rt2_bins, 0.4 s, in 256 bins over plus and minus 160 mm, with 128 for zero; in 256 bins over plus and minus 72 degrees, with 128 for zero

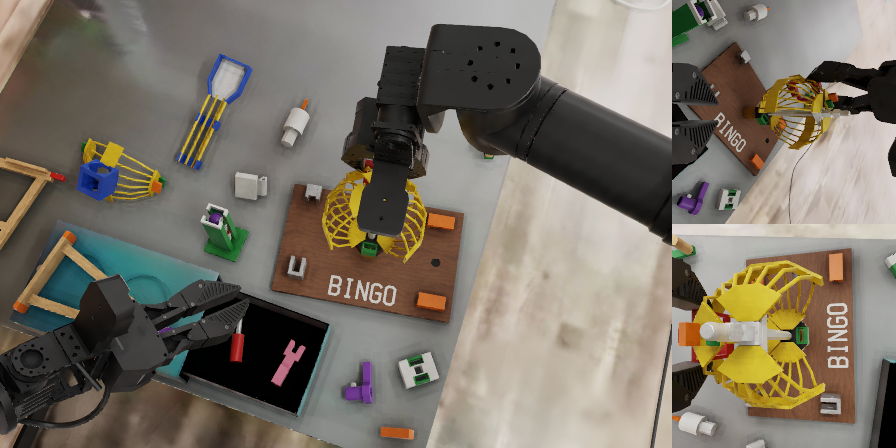R 537 -26 161, 17 -4 -98, 21 98 0, 50. L 349 164 183, 46 -68 -57, -83 -56 0, 15. Camera 154 42 1013, 33 0 -94, -1 -100 0

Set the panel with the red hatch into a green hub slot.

0 128 128 128 128 128 128 84 128 128 128 128 128 128 218
